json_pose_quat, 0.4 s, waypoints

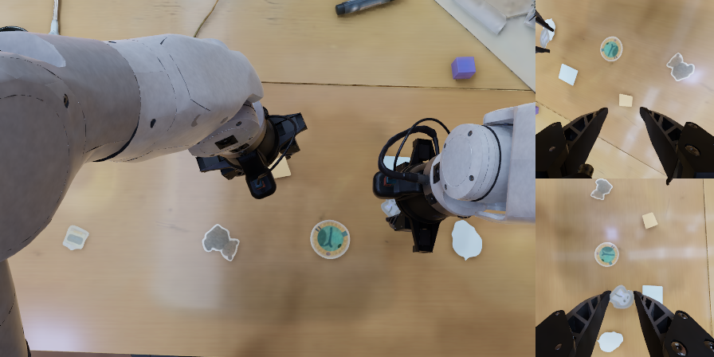R 283 -183 98, 0 23 -97, 100 -6 -1, 36. L 351 2 110, -1 -21 -98, -35 92 -19, 50. Camera 149 0 858, 23 0 -97, 0 -100 0
{"right": {"position": [0.283, -0.183, 0.098], "rotation": [0.082, -0.723, -0.682, -0.080], "gripper": 0.036}, "left": {"position": [0.351, 0.002, 0.110], "rotation": [0.025, 0.174, -0.979, 0.103], "gripper": 0.050}}

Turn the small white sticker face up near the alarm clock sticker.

{"right": {"position": [0.275, -0.213, 0.057], "rotation": [0.011, -0.709, -0.705, -0.013], "gripper": 0.025}, "left": {"position": [0.363, -0.009, 0.071], "rotation": [0.007, 0.172, -0.985, 0.003], "gripper": 0.051}}
